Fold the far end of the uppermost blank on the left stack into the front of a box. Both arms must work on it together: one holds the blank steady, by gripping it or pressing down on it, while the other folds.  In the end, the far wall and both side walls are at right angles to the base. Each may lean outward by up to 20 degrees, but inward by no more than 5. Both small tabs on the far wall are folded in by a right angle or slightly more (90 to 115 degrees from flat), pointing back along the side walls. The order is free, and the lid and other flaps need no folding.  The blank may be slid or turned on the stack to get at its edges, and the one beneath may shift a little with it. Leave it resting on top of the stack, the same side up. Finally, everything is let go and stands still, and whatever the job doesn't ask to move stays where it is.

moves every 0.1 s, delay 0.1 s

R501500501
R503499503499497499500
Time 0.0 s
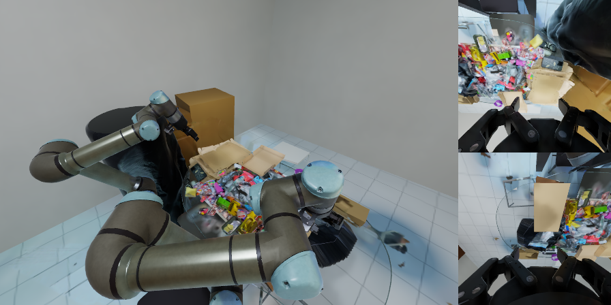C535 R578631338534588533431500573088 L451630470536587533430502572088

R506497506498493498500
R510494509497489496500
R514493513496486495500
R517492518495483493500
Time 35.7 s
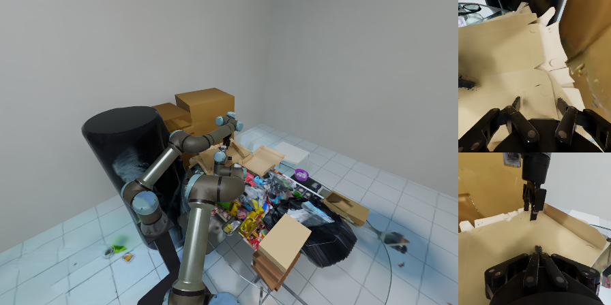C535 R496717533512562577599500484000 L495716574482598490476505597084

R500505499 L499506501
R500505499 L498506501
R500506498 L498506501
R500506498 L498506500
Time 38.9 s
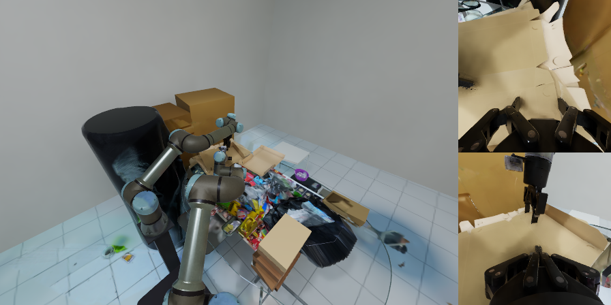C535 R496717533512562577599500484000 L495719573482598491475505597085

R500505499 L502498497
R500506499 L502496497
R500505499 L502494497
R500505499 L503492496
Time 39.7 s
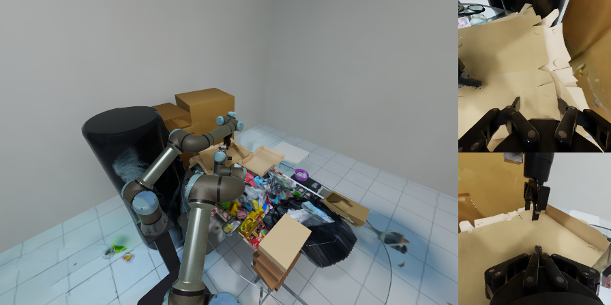C535 R496717533512562577599500484000 L496714572482598490475505597085

R500505499 L504490493
R500505499 L503494495
R500505499 L502498497
R500506499
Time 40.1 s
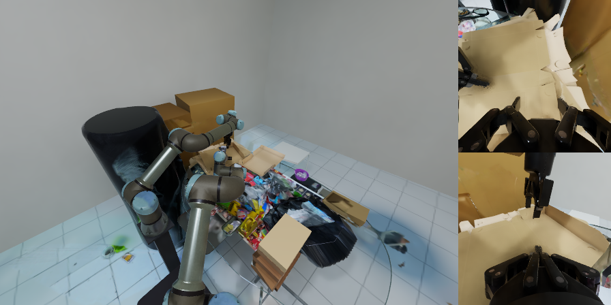C535 R496717533512562577599500484000 L497711570482598490475505597085

R500506498
R500505499
R500505498
R500505499
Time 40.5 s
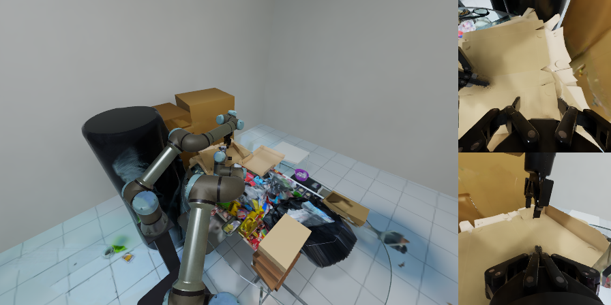C535 R496717533512562577599500484000 L497711570482598490475505597085

R500506499
R500505499
R500505499
R500505498
R500505498
R500506498
R500505499
R500505499
R500505499 L500500502500501500500
R500505499 L499500504500502500500
R500505499 L499502506
R499505499 L498503506
R499505499 L497507505
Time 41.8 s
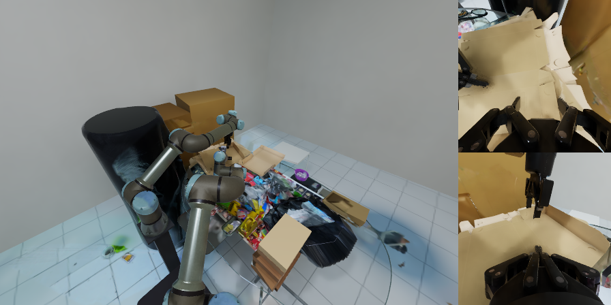C535 R496717533512562577599500484000 L497712571482598490477506597084

R500505499 L497509503
R500505499 L499506499
R500505499 L500500496
R500505499 L502493494
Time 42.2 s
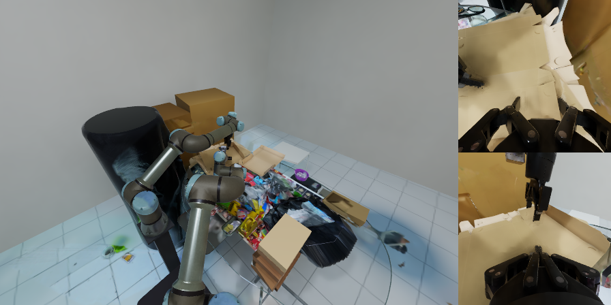C535 R496717533512562577599500484000 L497715570481598490477506597084

R500505499 L503491494
R500505499 L503490494
R500505499 L502491493
R500505499 L503491493
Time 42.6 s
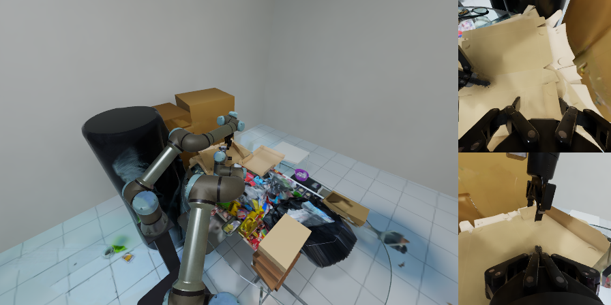C535 R496717533512562577599500484000 L498712567481598490477506597084

R500505499 L503492493
R500505499 L503493493
R499505499 L503493492
R500505499 L502495495
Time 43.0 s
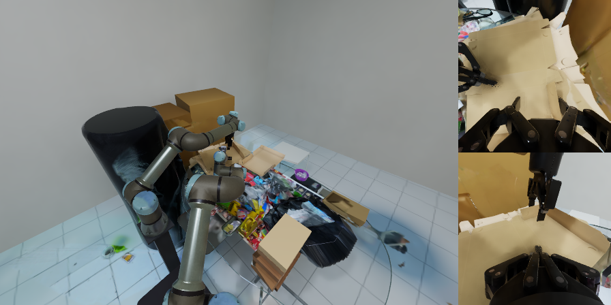C535 R496717533512562577599500484000 L500711564481598490477506597084

R500505499 L501496499
R500505499 L499491502
R500505499 L498485503
R500505499 L498484503
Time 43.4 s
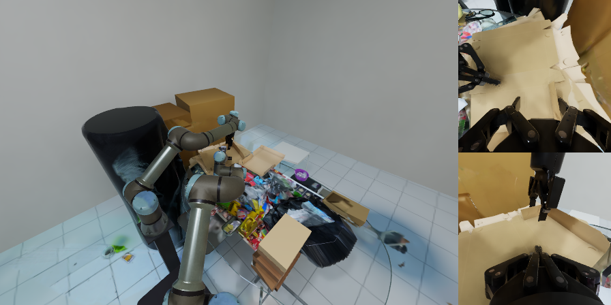C535 R496717533512562577599500484000 L500709564481598490477506597084

R500505499 L500485501500498500500
R499505499 L502487498500495500500
R499505499 L506491494501491500500
R500505499 L508497490501489500500
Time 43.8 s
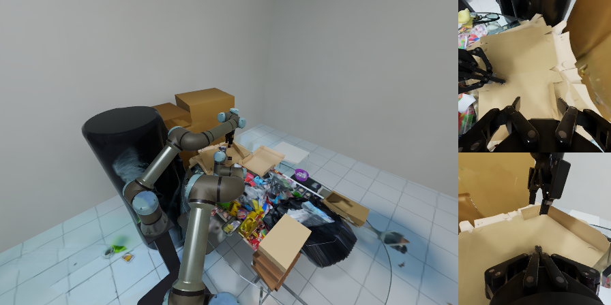C535 R496717533512562577599500484000 L501704563482598489474506596084

R500505499 L510498488501487500500
R500505499 L507497492501490499500
R500505499 L508497492501490499500
R500505499 L508498491501490499500
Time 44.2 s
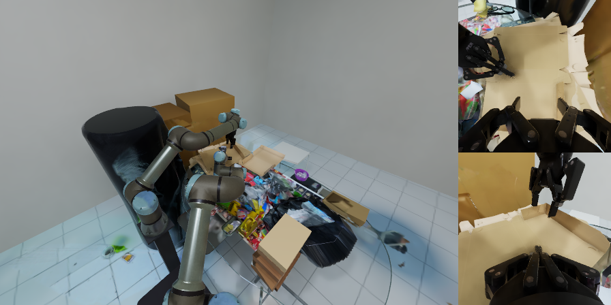C535 R496717533512562577599500484000 L504705559484598487459505591084

R500505499 L510498489501487500500
R500505499 L507498491501490500500
R500505499 L508497491501490500500
R500505499 L508498490501489500500
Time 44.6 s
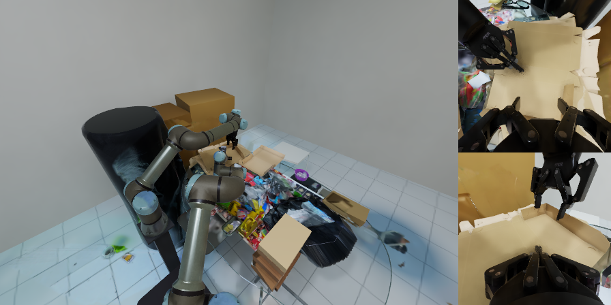C535 R496717533512562577599500484000 L508705555486598485447505585084

R499505499 L510498489501487500500
R499505499 L508498492501490500500
R500505499 L508497491501490499500
R500505499 L508498490501489499500
